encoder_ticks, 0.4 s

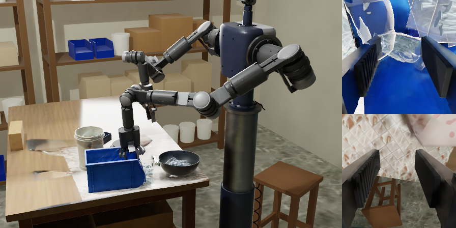R joints -42 74 53 -95 52 128 39, 403 -229 154, -15 -1 -99, 18 -98 -2, 38. L joints -144 -107 145 -38 -46 83 -128, 584 61 58, -9 -17 -98, 99 -11 -7, 41. Camera 973 1687 908, -31 -89 -34, -94 33 0
1571,2885,2651,971,2639,3509,2487,38,404,835,3698,1612,1529,2989,591,41

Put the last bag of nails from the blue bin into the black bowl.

1571,2885,2651,971,2639,3509,2487,40,402,825,3699,1636,1533,2982,598,36
